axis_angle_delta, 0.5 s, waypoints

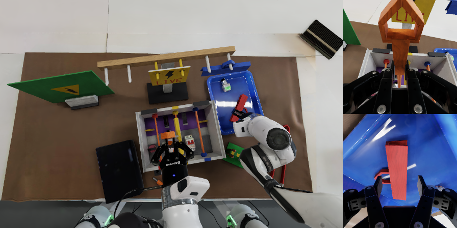R 572 -360 67, 37 -11 -92, 46 88 8, 59. L 451 11 326, 79 11 -60, 19 -98 7, 20. Camera 454 18 866, 15 -2 -99, 0 -100 2

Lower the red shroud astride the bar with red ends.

right position: 0.0 0.0 0.0; rotation: -0.77 -0.15 -0.63 0.3; gripper: 6.0
left rotation: 0.00 -0.98 -0.22 0.1; gripper: 0.0
